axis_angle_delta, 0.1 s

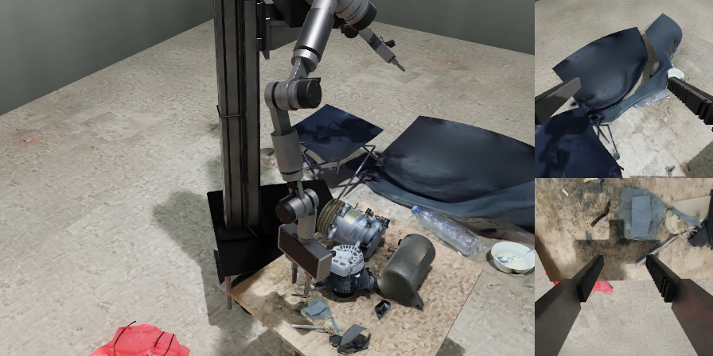R -72 -605 117, -2 6 -100, 46 -88 -7, 45. L 585 399 285, 73 2 -68, 1 -100 -3, 92. Base. Camera -390 -1744 1281, 16 81 -56, 98 -19 0

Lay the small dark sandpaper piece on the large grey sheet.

right position: 0.2 0.1 0.0; rotation: 0.36 -0.90 -0.24 0.2; gripper: 4.6
left position: 0.0 0.0 0.0
base: 0.0 0.0 0.0
